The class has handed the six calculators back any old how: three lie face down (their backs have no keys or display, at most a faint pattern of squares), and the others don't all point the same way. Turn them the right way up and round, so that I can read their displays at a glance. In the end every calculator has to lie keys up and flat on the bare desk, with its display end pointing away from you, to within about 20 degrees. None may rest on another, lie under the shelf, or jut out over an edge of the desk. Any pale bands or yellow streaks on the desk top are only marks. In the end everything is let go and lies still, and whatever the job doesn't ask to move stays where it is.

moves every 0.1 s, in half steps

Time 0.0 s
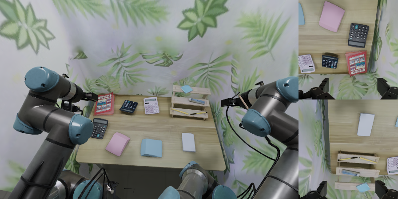C550 R605643359500588548400499501088 L424643364501588547400500503088

R486518497502510506500 L505512518498500500495
R474536493505520512500 L510524536494500500495
R441566487509536520500 L525550565488500501489
R413592480513550527500 L538570590484500501489
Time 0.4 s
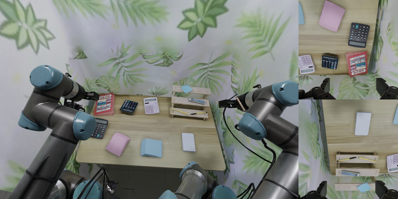C550 R602647358500587550400495509088 L425646368501589545400500503084

R379614474518560535500 L561596611478502501485
R352630467520568539500 L580616624472502501488
R330636460520568541500 L604632621468502501485
R316636456520566543500 L621644615466502502487
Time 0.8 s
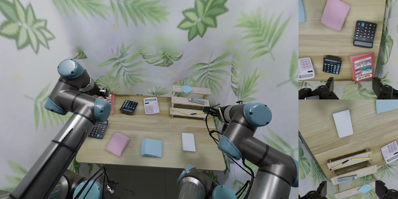C550 R586662354502583556408479534088 L434659382501594535400500504071

R308634453520564543500 L641650596466502502485
R304630451520560543500 L652652581466502502488
R299628449518558543500 L665652558464502502485
R295628447520556543500 L672652542464502502488
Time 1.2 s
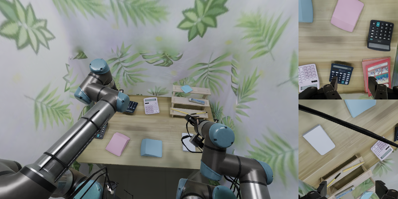C550 R563677350503579561424462553088 L451677392501598521400500505059

R291632446520556545500 L677652520464502504486
R289636444520556545500 L678652502464502504488
R289642444520556547500 L677652480464502504487
R289646442522558549500 L674652462464500502489
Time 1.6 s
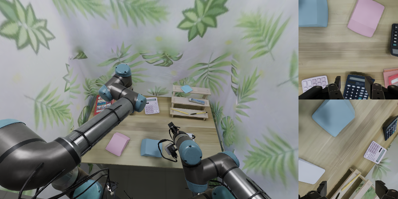C550 R540692345503575566445446564088 L473695394500600506400499506047

R297656443522558553500 L665652440464500502492
R307664445525560555500 L659652423464500502495
R330666450525558557500 L642652399464502502500
R352664455523554555500 L627652378464502502500
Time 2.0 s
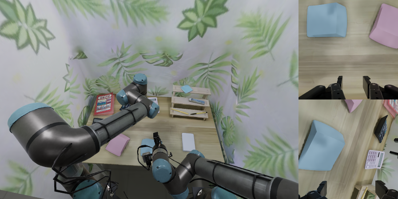C550 R517711339505570572475431568088 L492713385499600491400500506041

R386642465520546549500 L602642367466502502500
R413624472516538541500 L584632362470502501500
R445586481511526530500 L560608375474502501500
R467556487507516518500 L543586390480500501500
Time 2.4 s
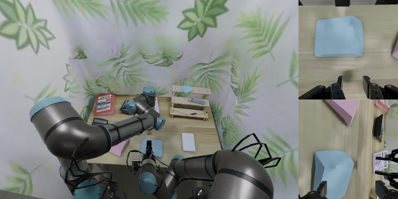C550 R505727335505565576500424565088 L503729370499598479400500507041

R484530493504510510500 L524558423486500501500
R492514496502504506500 L514536449492500500500
R496506500 L507520472
L503510486
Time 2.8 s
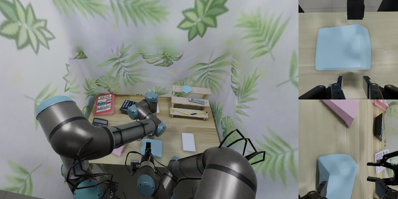C550 R504729335505564576504424564088 L505734362499597475400500507041

L502506494
L500504496
hold
hold
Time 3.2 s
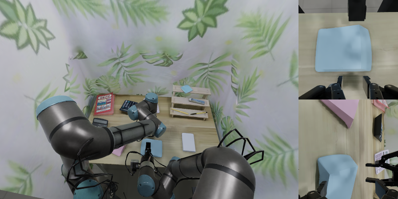C550 R504729335505564576504424564088 L505735362499597474400500507041

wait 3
R500510500 L498510502
R498520500 L498520502
R498534500 L498534502
R498546500 L498546502
R498548500 L498546502
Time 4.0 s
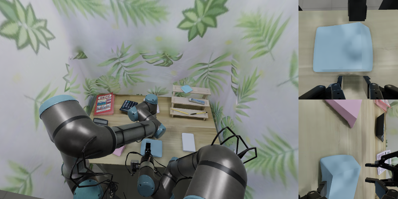C550 R503733335505564576504424564088 L505738362499597474400500507041

R500548498 L498546500
R500538498 L498536500
R500530498 L498528500
R500520498 L498518500
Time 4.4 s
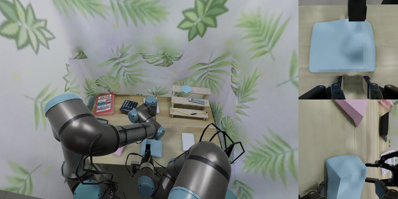C550 R503737335505565576504424564088 L505743362499597474400500507041

R500512498 L500510502
R500508498 L500506502
R500504498
hold
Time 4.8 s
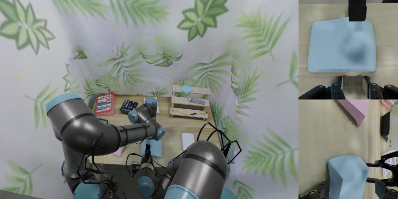C550 R503738335505565576504424564088 L505744362499597474400500507041

R500504498
R500506498 L500502500
R500506500 L500502500
R500508500 L500504500
R500508500 L498504500
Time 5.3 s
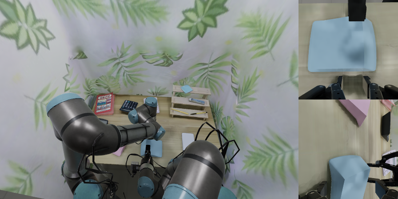C550 R503739335505564576504424564088 L505744362499597474400500507041

R500508500 L498506500
R500508500 L498506500
R500508500 L500506500
R500508500 L500506500
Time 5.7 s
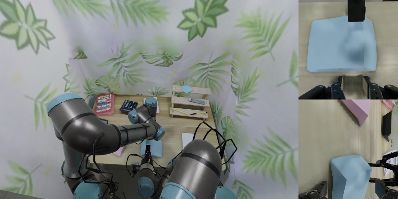C550 R503740335505564576504424564088 L505745362499597474400500507041

R500508500 L500506498
R500508500 L500506498
R500500500 L500500500
L500500500
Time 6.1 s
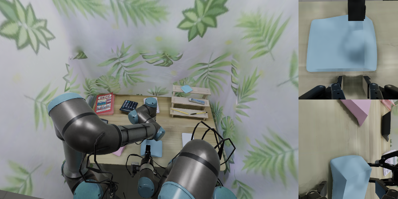C550 R503740335504564577505423564088 L505746362499597474400500507041

R500498500
R500496498
R500494500
R498492500
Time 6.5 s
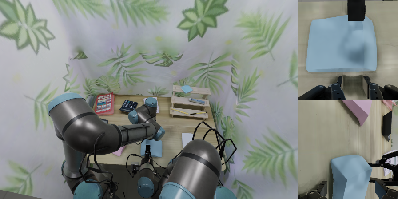C550 R504740335505564576504423564088 L505746362499597474400500507041

R498492502
R498494502
R498496502
hold
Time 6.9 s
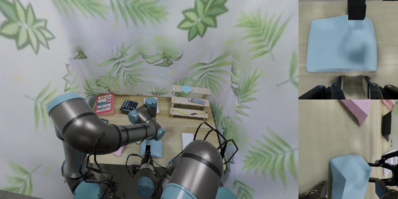C550 R503740335505564576504424564088 L505746362499597474400500507041

hold
R498500502 L500500490
L499502480
L499502468
L498500458
L498500458
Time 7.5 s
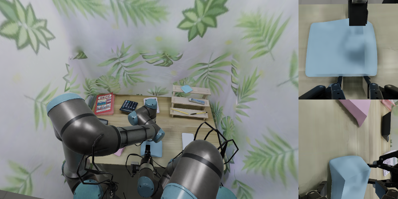C550 R503740335505564576504424564088 L505746359498597474400500507041

L498500460
R500496498502500500500 L499500472
R500486498504500500500 L499500482
R500472496506502500500 L499500484
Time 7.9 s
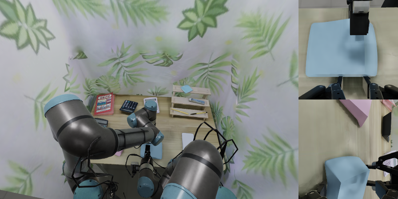C550 R503740335504564576504424564088 L505746356499597475400500507041

R502460496508502500500 L499500488
R502450500508502500486 L499500488
R502446504508502500486 L500502490
R500458508504500500473
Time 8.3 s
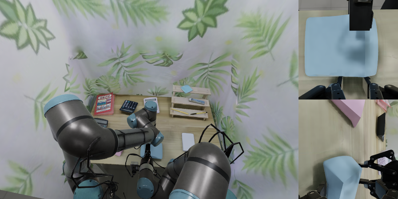C550 R503735335505562578504422562086 L505746355499597474400500507041

R501464514502500500473
R501476518502500500466
R501486520502500500475
R501492516500500500460
